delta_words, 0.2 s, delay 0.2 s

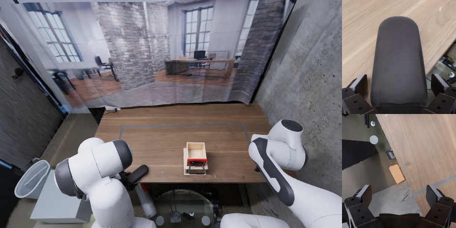R 430 803 353, 0 100 0, 43 0 90, 73. L -289 1071 374, 53 71 47, 66 0 -75, 85. Camera 1089, -2 75 66, 100 3 0

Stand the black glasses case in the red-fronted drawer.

R right 0 L left 2 near 1 tipaway 0 open 1
